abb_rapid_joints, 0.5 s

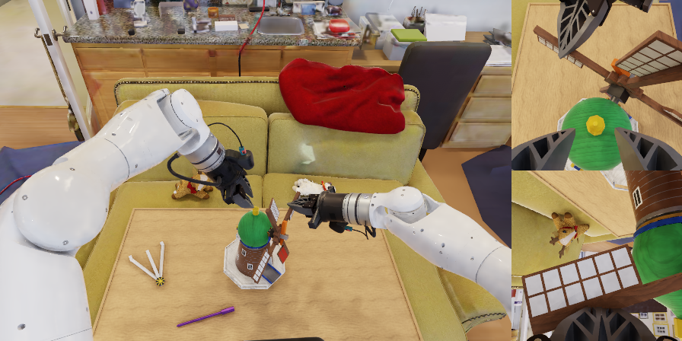R joints -3 -28 -15 -84 -104 -3 -34, 580 -127 291, 48 77 -42, -85 53 0, 0. L joints -29 -76 49 -54 -84 11 -69, 541 -4 349, -2 -53 -85, -100 3 0, 29. Camera -36 18 979, 73 -5 -68, -5 -100 2
T_ROB_R: MoveAbsJ [-3.1,-27.8,-15.5,-83.8,-103.9,-2.7,-34.3], vmax, fine, tool0;
T_ROB_R: g_MoveTo 0.0;
T_ROB_L: MoveAbsJ [-29.4,-76.2,49.0,-54.0,-84.5,10.6,-69.4], vmax, fine, tool0;
T_ROB_L: g_MoveTo 29.4;

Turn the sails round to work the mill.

T_ROB_R: MoveAbsJ [-8.9,-30.4,-17.5,-78.8,-105.0,4.4,-34.2], vmax, fine, tool0;
T_ROB_L: g_MoveTo 29.5;
